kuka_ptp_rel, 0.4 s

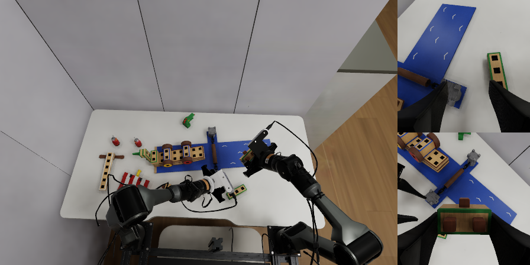R joints 28 68 -52 4 42 -23, 275 -150 251, 47 35 -81, 71 -70 12, 63. L joints -58 101 -43 -16 -8 22, 220 -51 114, 40 -59 -70, -88 -47 -11, 55. Camera -82 42 1089, 48 1 -88, 2 -100 0

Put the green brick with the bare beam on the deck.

R: PTP_REL {A1 0.06, A2 -0.07, A3 0.05, A4 -0.03, A5 -0.06, A6 0.08}
R: GRIP(49.4)
L: PTP_REL {A1 -6.84, A2 7.27, A3 1.27, A4 -2.30, A5 -7.36, A6 -6.08}
L: GRIP(55.7)
